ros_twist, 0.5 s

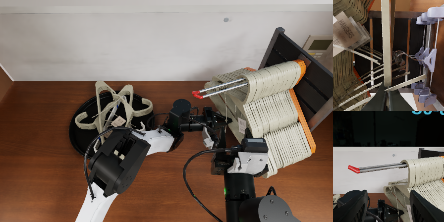R 243 -152 365, 99 -6 14, -6 -100 0, 52. L 418 -211 154, 10 -99 -2, -4 2 -100, 4. Camera -7 -7 779, 60 2 -80, 1 -100 -1

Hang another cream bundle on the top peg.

right_twist: {linear: {x: 0.000, y: 0.000, z: 0.000}, angular: {x: 0.00, y: 0.00, z: 0.00}}
right_gripper: {position: 0.052}
left_twist: {linear: {x: -0.001, y: -0.002, z: -0.002}, angular: {x: 0.00, y: 0.00, z: 0.00}}
left_gripper: {position: 0.000}
